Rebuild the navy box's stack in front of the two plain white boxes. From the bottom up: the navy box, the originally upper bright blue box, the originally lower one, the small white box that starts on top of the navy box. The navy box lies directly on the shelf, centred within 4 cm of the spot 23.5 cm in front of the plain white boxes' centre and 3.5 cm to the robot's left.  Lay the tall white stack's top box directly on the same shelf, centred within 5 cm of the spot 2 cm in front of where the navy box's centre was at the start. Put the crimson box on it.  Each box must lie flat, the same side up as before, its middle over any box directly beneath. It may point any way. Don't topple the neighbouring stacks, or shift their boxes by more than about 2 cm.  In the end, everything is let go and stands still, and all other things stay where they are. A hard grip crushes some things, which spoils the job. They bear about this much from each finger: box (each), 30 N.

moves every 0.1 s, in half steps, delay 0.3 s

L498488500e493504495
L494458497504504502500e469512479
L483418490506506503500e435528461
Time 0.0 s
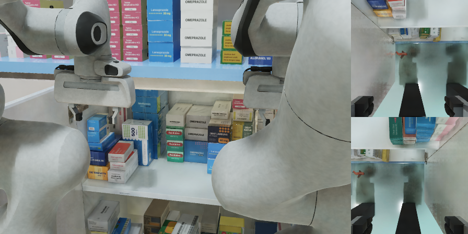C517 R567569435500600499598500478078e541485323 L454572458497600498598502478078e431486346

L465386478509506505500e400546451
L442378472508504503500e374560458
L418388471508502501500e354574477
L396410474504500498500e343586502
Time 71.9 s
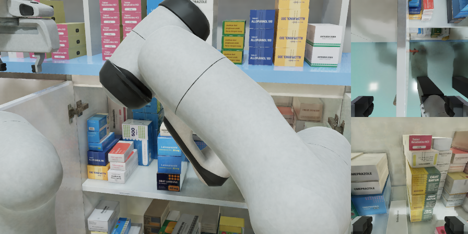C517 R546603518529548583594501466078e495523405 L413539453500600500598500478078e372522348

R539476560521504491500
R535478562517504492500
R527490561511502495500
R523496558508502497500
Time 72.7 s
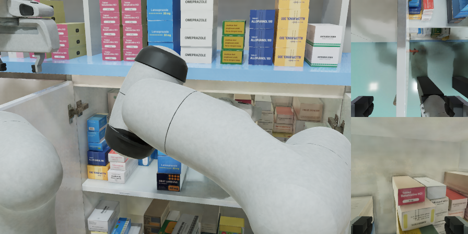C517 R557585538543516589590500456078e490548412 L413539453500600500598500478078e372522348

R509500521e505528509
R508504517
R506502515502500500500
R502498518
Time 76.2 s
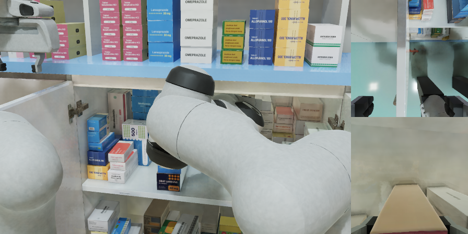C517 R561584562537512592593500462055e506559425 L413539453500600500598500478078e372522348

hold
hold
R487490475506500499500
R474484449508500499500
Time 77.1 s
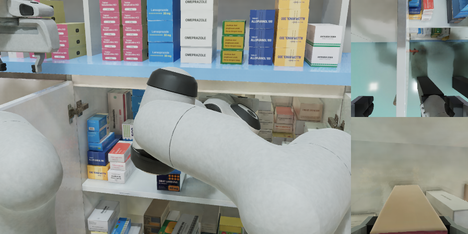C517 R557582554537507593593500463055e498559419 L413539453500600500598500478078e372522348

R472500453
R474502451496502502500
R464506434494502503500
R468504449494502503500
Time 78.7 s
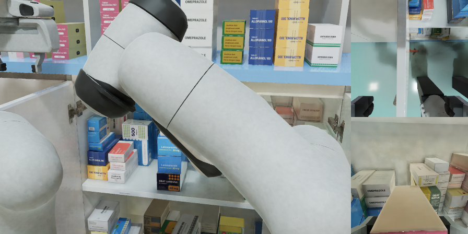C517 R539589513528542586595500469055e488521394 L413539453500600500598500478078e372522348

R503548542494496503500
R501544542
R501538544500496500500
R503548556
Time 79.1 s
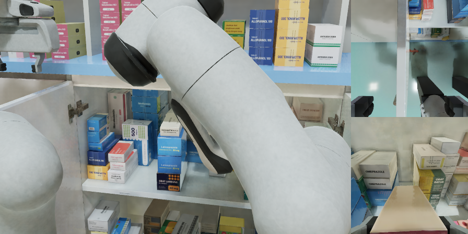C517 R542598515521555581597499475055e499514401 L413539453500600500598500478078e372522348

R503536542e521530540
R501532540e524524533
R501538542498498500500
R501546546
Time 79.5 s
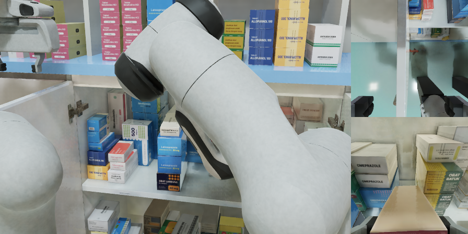C517 R543606523520556581597499476055e501522410 L413539453500600500598500478078e372522348

R500556520492498503500
R493558493489498505500
R490542485488498503500
R494534487488500503500
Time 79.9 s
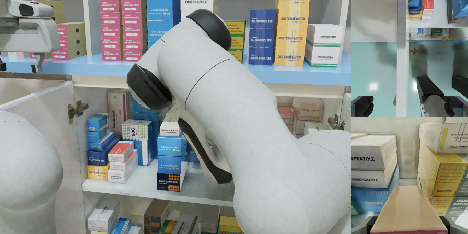C517 R544614532519556580597499477054e506528417 L413539453500600500598500478078e372522348

R496534484484500504500
R496534484484500504500
R497522488488498503500
R495522491490500501500
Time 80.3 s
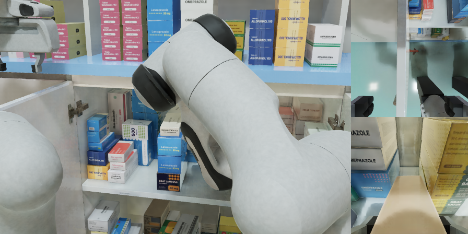C517 R543624530517564575597500478054e509530420 L413539453500600500598500478078e372522348

R495516493494500501500
R495514495494500501500
R495516493494500501500
R495518493492500503500
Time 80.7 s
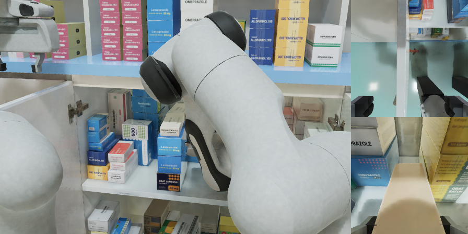C517 R543629528516569570597500478055e512528421 L413539453500600500598500478078e372522348

R495516495492498503500
R498512496494498501500
R498508496496500500514
R496506496498500500514
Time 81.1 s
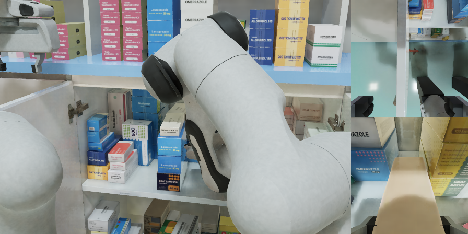C517 R542631527516571568597500477055e513528421 L413539453500600500598500478078e372522348

R496502498500500500509
hold
hold
R496502498
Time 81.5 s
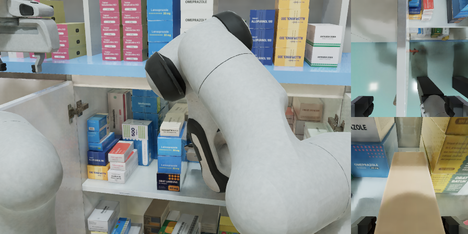C517 R542633526516573566597500478069e515527422 L413539453500600500598500478078e372522348

hold
hold
hold
hold
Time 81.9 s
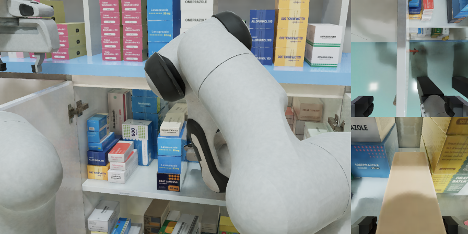C517 R542633526516573566597500478068e515527422 L413539453500600500598500478078e372522348

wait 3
R496480482
R492460467
R492440445500500500511
R493438438502500500511
R498438430504500500506
R501438425506500499500
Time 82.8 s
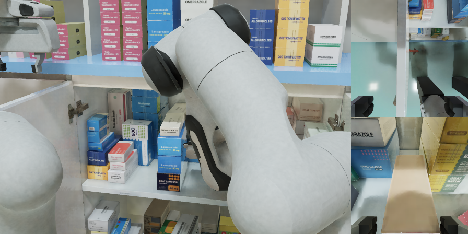C517 R541627522515573567598500478070e513522418 L413539453500600500598500478078e372522348

R502444433
R501454443504500498500
R501478474
R499494490e503490492
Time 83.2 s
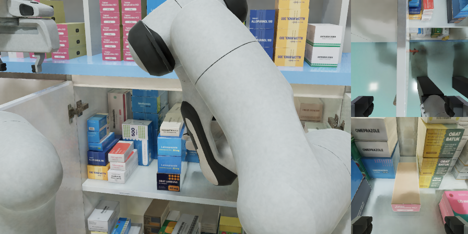C517 R541614509515570569598500478078e509511407 L413539453500600500598500478078e372522348

R500504502e511494505
hold
hold
hold
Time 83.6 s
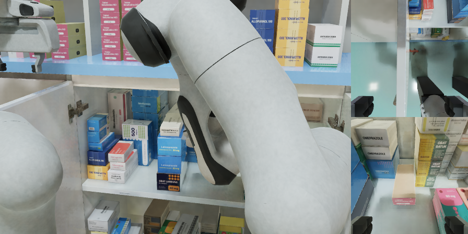C517 R540610503516569571598500478078e507507402 L413539453500600500598500478078e372522348

hold
hold
hold
hold
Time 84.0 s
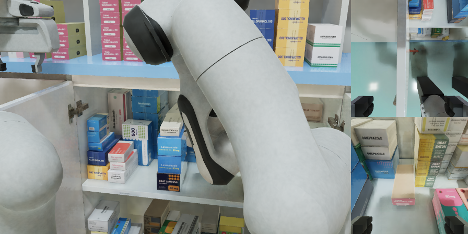C517 R541610503516569570598499478078e508506402 L413539453500600500598500478078e372522348

hold
hold
hold
hold
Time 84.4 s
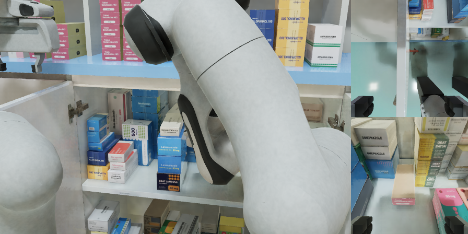C517 R541610503516569570598500478078e509506402 L413539453500600500598500478078e372522348

hold
hold
hold
hold
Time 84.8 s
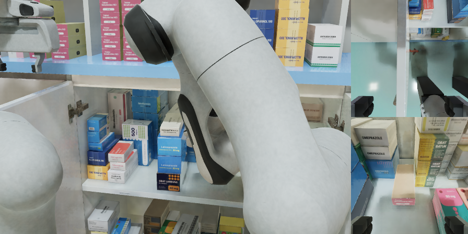C517 R541610503516569570598500478078e509506402 L413539453500600500598500478078e372522348

hold
hold
hold
hold
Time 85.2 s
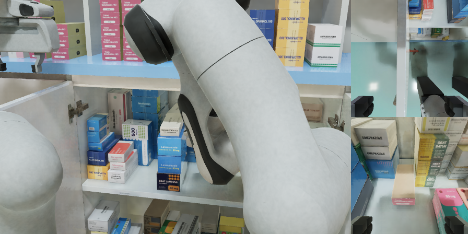C517 R541610503516569570598500478078e509506402 L413539453500600500598500478078e372522348

done
